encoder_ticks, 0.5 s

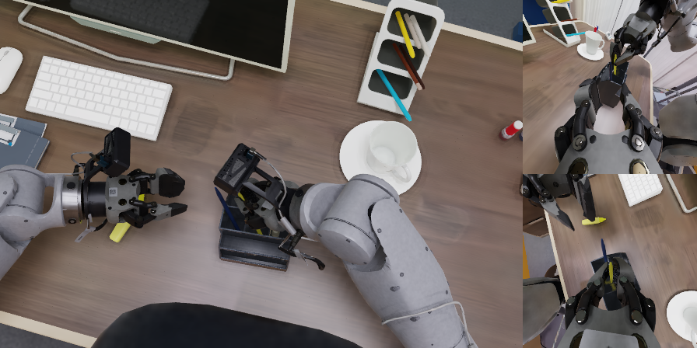R joints -51 -71 45 -102 -38 -17 70, 373 76 191, 10 71 -70, 94 -29 -16, 6. L joints 93 -41 -79 -100 29 -54 -15, 349 173 203, 32 -93 -19, -86 -37 36, 32. Camera 190 -4 1034, 27 7 -96, 25 -97 0
1467,1240,2560,883,1618,1850,2849,6,3104,1581,1149,916,2374,1436,1874,32

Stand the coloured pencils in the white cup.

1652,1205,2575,868,1752,1966,2974,0,3104,1581,1149,916,2374,1436,1874,32
